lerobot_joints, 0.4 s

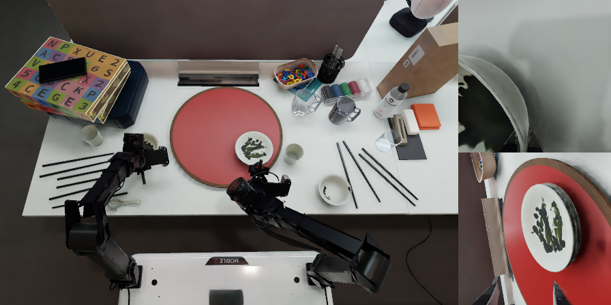R joints 52 85 54 -24 49 136, 315 -110 153, 81 -16 -56, -55 10 -83, 37. L joints -3 101 62 -24 -6 79, 402 299 39, 41 8 -91, -90 -16 -42, 6. Camera 3 1 1024, 39 -2 -92, -2 -100 1
{"right_j1.pos": 52.4, "right_j2.pos": 84.7, "right_j3.pos": 54.4, "right_j4.pos": -24.0, "right_j5.pos": 49.3, "right_j6.pos": 136.2, "right_grip.pos": 43, "left_j1.pos": -3.2, "left_j2.pos": 101.4, "left_j3.pos": 61.8, "left_j4.pos": -24.3, "left_j5.pos": -5.9, "left_j6.pos": 78.6, "left_grip.pos": 7}

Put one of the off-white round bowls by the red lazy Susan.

{"right_j1.pos": 52.4, "right_j2.pos": 84.7, "right_j3.pos": 54.4, "right_j4.pos": -23.9, "right_j5.pos": 49.3, "right_j6.pos": 136.2, "right_grip.pos": 43, "left_j1.pos": -3.3, "left_j2.pos": 97.6, "left_j3.pos": 63.8, "left_j4.pos": -28.1, "left_j5.pos": -6.1, "left_j6.pos": 78.6, "left_grip.pos": 0}
